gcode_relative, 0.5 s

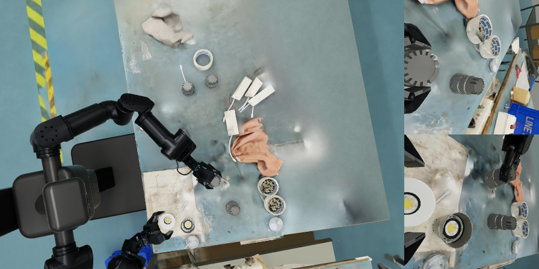R 307 -228 104, 69 18 -70, 19 -98 -7, 93. L 562 -91 94, 50 -63 -59, -75 -65 6, 58. Camera 536 85 1464, 1 4 -100, 98 -20 0

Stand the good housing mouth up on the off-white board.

T1 G91 G1 X45.5 Y29.2 Z39.5 A18.1 B1.6 C-2.4 S106.6
T2 G91 G1 X-31.0 Y12.5 Z40.7 A-16.1 B9.8 C5.8 S36.9
